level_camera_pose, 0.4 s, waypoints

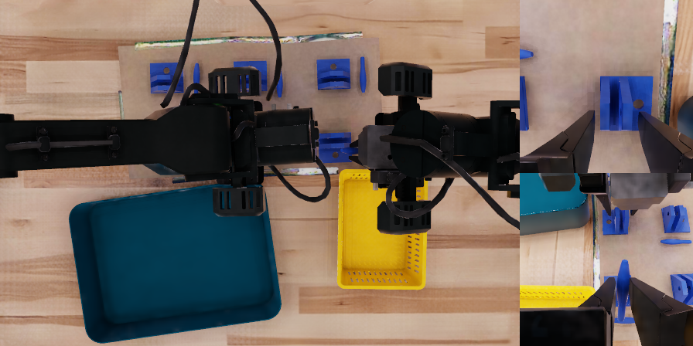R 118 718 6, -57 82 -1, 1 2 100, 8. L -14 824 16, 16 99 1, 3 0 -100, 30. Camera 857, 0 100 -3, 100 0 0
R529680251443582499501502600008 L496706254516599501503500400030

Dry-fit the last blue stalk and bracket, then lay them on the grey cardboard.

R529680251443582499501502600000 L496701254516599501503500400029
